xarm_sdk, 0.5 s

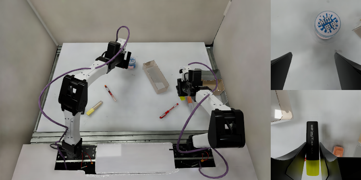R 334 -283 68, 64 13 -76, 16 -99 -4, 25. L 527 72 119, 75 -28 -60, -36 -93 -1, 81. Camera -158 -5 929, 50 -1 -86, -2 -100 0
right.set_servo_cartesian([333.7, -282.8, 67.8, -177.2, -40.7, 7.2])
right.set_gripper_position(258)
left.set_servo_cartesian([527.0, 72.3, 119.1, -178.7, -52.9, -22.2])
left.set_gripper_position(840)

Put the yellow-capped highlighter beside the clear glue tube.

right.set_servo_cartesian([345.2, -298.8, 25.8, -179.9, -43.6, 1.1])
right.set_gripper_position(92)
left.set_servo_cartesian([552.2, 40.0, 114.6, -179.2, -54.0, -25.9])
left.set_gripper_position(847)
